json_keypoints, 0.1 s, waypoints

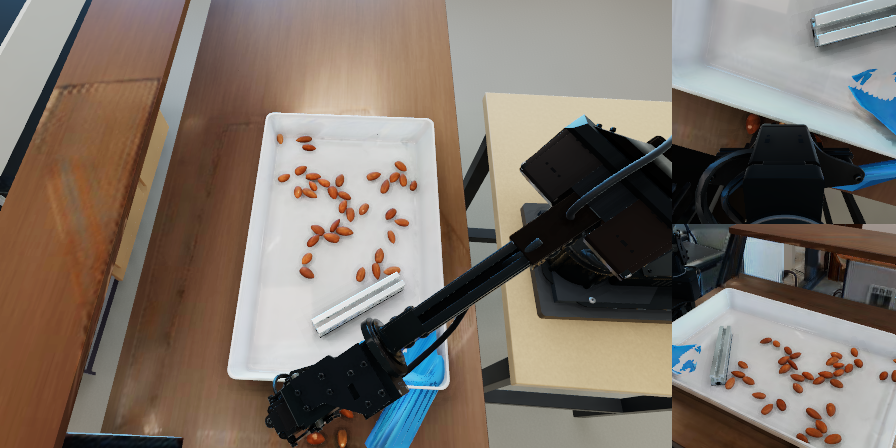R 344 215 14, 0 0 -100, -95 -31 0, 17. Camera 320 241 541, 2 -44 -90, -100 -4 0
{"arm": {"points": [343.5, 215.2, 134.4, 361.6, 221.1, 14.5, 326.6, 209.5, 14.3]}}

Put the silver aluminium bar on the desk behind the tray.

{"arm": {"points": [344.4, 215.8, 149.6, 361.9, 221.5, 29.7, 327.4, 209.7, 29.6]}}
